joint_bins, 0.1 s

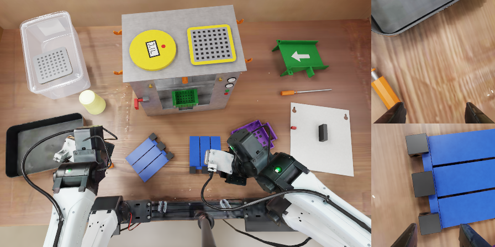R joints 41 57 33 -44 -15 -37, 135 -77 93, 10 43 -90, 98 -18 3, 30. L joints 1 48 31 -50 -18 -66, 184 308 102, 35 30 -89, 91 -34 24, 44. Camera 64 30 783, 30 0 -96, -2 -100 -1

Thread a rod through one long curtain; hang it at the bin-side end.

128 130 128 126 127 125 82 124 138 132 120 127 110 118
